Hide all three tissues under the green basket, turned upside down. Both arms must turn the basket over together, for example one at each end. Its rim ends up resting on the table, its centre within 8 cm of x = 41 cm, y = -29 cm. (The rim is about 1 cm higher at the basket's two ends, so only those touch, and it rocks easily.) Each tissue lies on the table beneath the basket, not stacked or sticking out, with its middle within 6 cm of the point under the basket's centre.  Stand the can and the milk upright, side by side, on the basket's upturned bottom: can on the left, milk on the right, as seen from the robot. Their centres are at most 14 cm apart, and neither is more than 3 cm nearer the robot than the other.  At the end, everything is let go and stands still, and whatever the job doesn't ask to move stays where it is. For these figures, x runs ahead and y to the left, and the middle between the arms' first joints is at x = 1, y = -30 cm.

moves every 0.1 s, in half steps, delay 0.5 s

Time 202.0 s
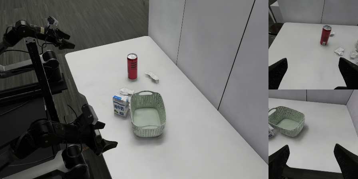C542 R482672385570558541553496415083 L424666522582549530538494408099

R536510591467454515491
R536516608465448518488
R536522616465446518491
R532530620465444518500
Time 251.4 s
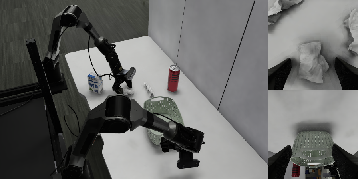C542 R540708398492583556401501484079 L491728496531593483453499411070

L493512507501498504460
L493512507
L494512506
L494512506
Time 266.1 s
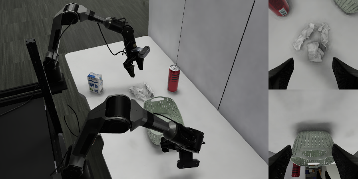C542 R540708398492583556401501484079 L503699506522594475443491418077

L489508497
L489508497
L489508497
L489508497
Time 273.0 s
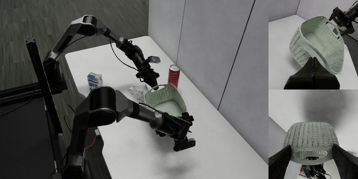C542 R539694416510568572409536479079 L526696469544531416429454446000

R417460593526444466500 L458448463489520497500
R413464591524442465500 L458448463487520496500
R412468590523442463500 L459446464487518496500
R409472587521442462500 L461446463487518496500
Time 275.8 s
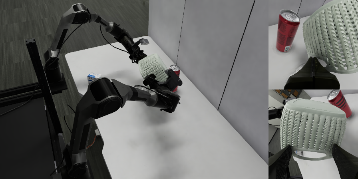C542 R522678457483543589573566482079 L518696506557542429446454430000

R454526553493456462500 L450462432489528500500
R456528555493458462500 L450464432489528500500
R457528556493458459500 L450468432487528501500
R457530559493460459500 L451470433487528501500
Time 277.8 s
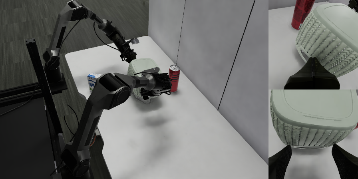C542 R522702470490578562594487532079 L505704520555552435452456424000

R439488546508486503500 L477484414483526500500
R436492546510486501500 L474488414483526500500
R433504543508484500500 L469500412483524500500
R433512543508484500500 L468512411483524500500
R433518546508484500500 L471524414482524498500
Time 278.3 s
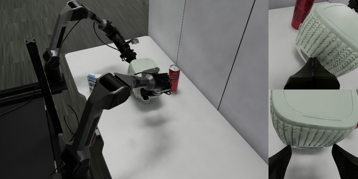C542 R522702470490578561594487532079 L505705520555552435453456424000

R435526548508484500500 L475530418483522500500
R436528549510484501500 L478532418483522500500
R437526551510484504500 L479530419484522498500
R439520552510484504500 L481522421483522497500
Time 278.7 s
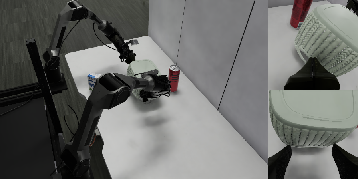C542 R521706469491579561593485533079 L503707519555552434452455425000

R436512552510484507500 L482518419483522497500
R436504552510484507500 L482508419483522497500
R436496552510484507500 L482500419484524498500
R435488550510484507500 L479492419484524498500
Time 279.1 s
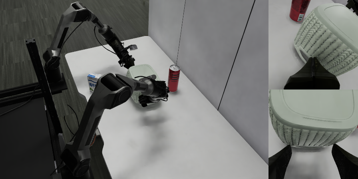C542 R520714468493579561593483534079 L502715519554552434452455425000

R435484550510484507500 L479488419483524500500
R433484549508484509500 L479488419483524500500
R433484549508484509500 L479488416483524500500
R433484549508486509500 L479488416483524500500
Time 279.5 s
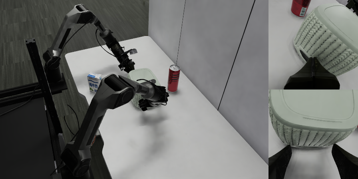C542 R521719469493579561592482534079 L502720519555552435452455424000

R433484549508484509500 L479488416483524500500
R433484549507484510500 L479488416483524500500
R433484549507484510500 L479488416483524500500
R433484549507486510500 L479488416483524500500
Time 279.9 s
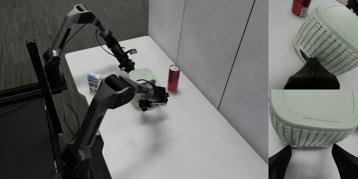C542 R521719469493579561592481534079 L502720519555552435452456424000

R433484549508484509500 L479488416483524500500
R449490534506488509500 L481492438486520500500
R463494520503490506500 L480496457490514501500
R477498503503494506500 L480498480493510501500
R492500486500498506500 L479500501494506503500
R493496476500500506500 L476494510494506503500
R499490467500502506500 L476492521497506503500
R503474469 L476486532
R509460475 L477478539
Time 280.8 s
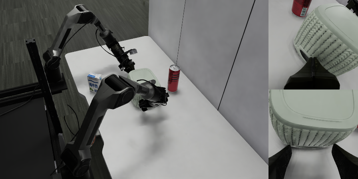C542 R521719469493579561592481534079 L502720519556551434452455424000

R504440473503500503500 L463460534504502507500
R500430466504502504500 L450446524510504513500
R490412453510510510506 L425436495522504523514
R482402445515516516506 L403436467531502531508
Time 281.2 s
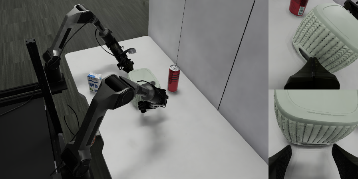C542 R520719465491579561593484533079 L500719521553550432450454427000

R471390436524522521508 L383442447541498536521
R465380436531526526506 L375446438548496534516
R464384440534526526509 L366454438549492530529
R465392445534526523506 L363458444549490524521
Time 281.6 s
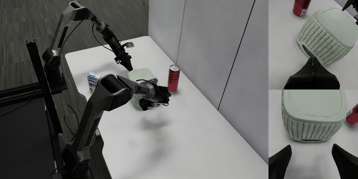C542 R521708461491577564594485531082 L494710525550555434451455425004

R468410453530522519506 L365466451547490516529
R472422460527518516500 L369470458545490509520
R478440472521514513500 L386480472540490503530
R480452477515510510500 L403486487534486497521
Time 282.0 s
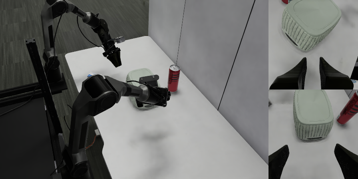C542 R517690451493566575598493516093 L475698514539577449457467416034

R487470487510506507500 L431504501525486495514
R493484493507504504500 L450518507520488492505
R494492497 L480532508513492493500
R494494497 L503536506507494493500
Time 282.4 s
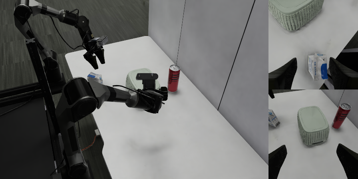C542 R513677444497554584600499504098 L453690504534589470459485410072

R497492497 L514524506504494493500
R497492497 L513512507503496494500
R497492497 L508506506504496496500
R497492497 L506506506
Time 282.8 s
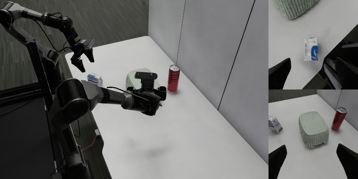C542 R512674442498551586600502501099 L442692503536591482463496407086

R497492497 L506506509
R497492500 L506506509
R497494500 L506506506
R497498500 L506506506
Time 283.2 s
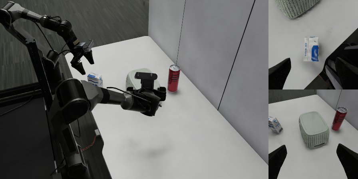C542 R512674442498551586600502501099 L444694502539590483464498407086

L504506507
L504506507
L506506509
L506504509
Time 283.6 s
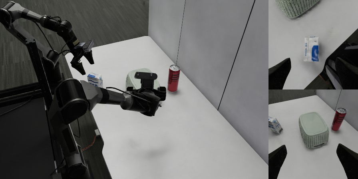C542 R512673442498550586600502501099 L444694503539591484465498407086

L507504507
L506504506
L506504506
L506504509
L507504507
L507504507
L506504509
L506504509
L507504507
L506504506
L506504506
L506504509
L506504509
L511518506
L516530504503500497500
L523546503503502497500
L527556502
L530560499501502496500
L530560499
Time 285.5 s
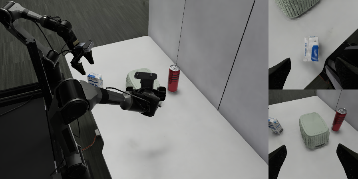C542 R511673442498550587600503501099 L444694502539591484465498406086

L527552499
L524546499
L517536500
L514526500
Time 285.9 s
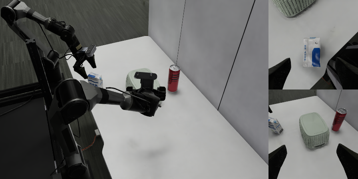C542 R511673442498550587600503501099 L446701502538591484463499407086

L507514501500500497460
L504508501500500497460
L501506504500500497460
L501506504501498499469
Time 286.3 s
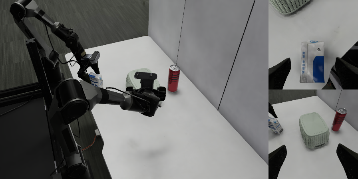C542 R511673442498550587600503501099 L449710501537591484463499407086

L500506506501498499482
L500506506501498499482
L499506507501498499482
L500506506
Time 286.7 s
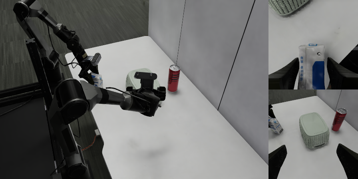C542 R511673442498550587600503501099 L451711501538591483462498407041

L500506506
L500506506
L500506506
L500506506
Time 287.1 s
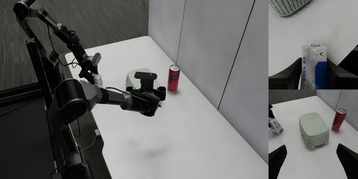C542 R511673442498550587600503501099 L451711501538591482462498407041

L500506506
L500506506
L500506506
L500492503
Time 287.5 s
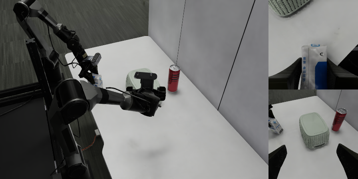C542 R511673442498550587600503501099 L451711501538591482462498408041

L500480503
L504458501
L511436500
L537412495500504494490
L555400490500504492490
L576396481500506492490
L591394475500506492490
L602400470500506494490
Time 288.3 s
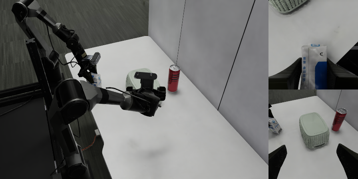C542 R511673442498550587600503501099 L449708501536592483464497407041

L606404468500506494490
L612410468500506494490
L615414468500506494490
L619420470500506492490
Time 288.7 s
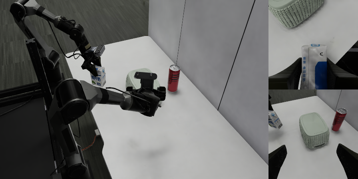C542 R511673442498550587600503501099 L460694498537591481460497408041

L620422471500506492490
L623428471501506490490
L625430473503506489490
L623440474501504487490
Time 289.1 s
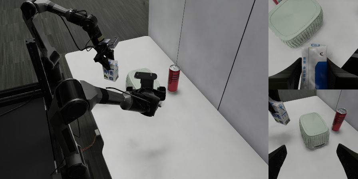C542 R511673442498550587600503501099 L478681492536591479457496410041

L620448477503504486490
L595476482503504492490
L574502486506504497490
L538520493
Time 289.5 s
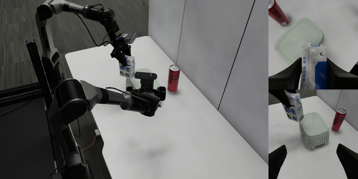C542 R511673442498550587600503501099 L496674488536591478454496411041

L516526499504502499490
L507514501
L508504503501502493490
L510490501501500490490
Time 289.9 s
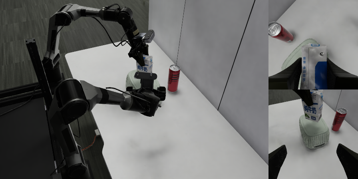C542 R511673442498550587600503501099 L516673483537590477452497412041

L510482501500500489490
L510476501500500489490
L510472501500500489490
L511468500500500489490
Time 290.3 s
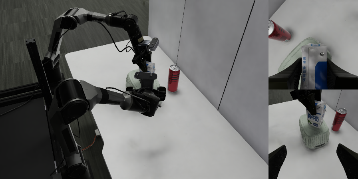C542 R511673442498550587600503501099 L516681483532592479451497413041

L511468500500500489490
L510468501500500489490
L511468500500500489490
L511468500500500489490
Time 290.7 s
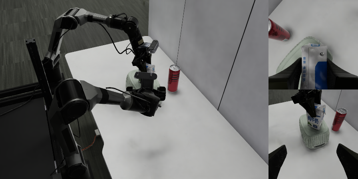C542 R511673442498550587600503501099 L516682483532592479451497413041

L510468501500500489490
L510468501500500489490
L511468500500500489490
L511468500500500489490
L510468501500500489490
L510468501500500489490
L511468500500500489490
L511468500500500489490
L511468500500500489490
L511468500500500489490
L511468500500500489490
L510470501500500489490
L508474500500500492490
L506480500499500493490
L503486500
L501488501
L501490501
L501492501
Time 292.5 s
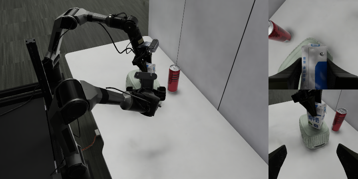C542 R511673442498550587600503501099 L517681483534592479451498413041

L501492501
L499498504496498499490
L497504506492500497490
L496512504493500499490
